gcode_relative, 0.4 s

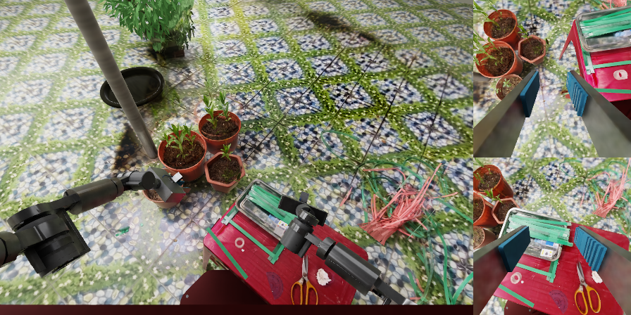R 418 -234 258, 50 -18 -85, -40 -91 -4, 57. L 516 216 224, 40 -37 -84, -72 -69 -4, 35. Base. Camera 60 -1 1052, 59 0 -81, 0 -100 0

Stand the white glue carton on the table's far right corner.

T1 G91 G1 X-8.6 Y8.4 Z-23.0 A0.0 B1.5 C-1.8 S56.1
T2 G91 G1 X6.4 Y-13.8 Z-16.2 A0.6 B0.8 C-3.6 S35.4
